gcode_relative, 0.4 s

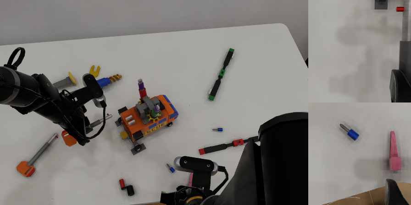R 153 -81 56, 42 -10 -90, -27 -96 -2, 27. L 343 161 86, 11 -24 -96, -91 -42 0, 12. Camera 19 24 718, 51 -6 -86, -11 -99 0

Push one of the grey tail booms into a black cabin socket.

T1 G91 G1 X0.0 Y0.0 Z0.0 A0.0 B0.0 C0.0 S26.2
T2 G91 G1 X2.1 Y-6.3 Z-2.4 A0.0 B0.0 C0.0 S0.2
